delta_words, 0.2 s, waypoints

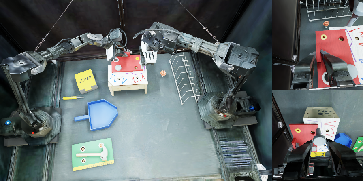R 21 759 510, -17 99 -1, 10 1 -99, 31. L -68 819 602, 78 62 5, 6 0 -100, 10. Camera 983, -1 91 42, 100 2 0

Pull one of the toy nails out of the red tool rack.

R right 27 up 1 near 18 tipnear 1 cw 1 close 31 L left 2 away 2 tipaway 0 close 10
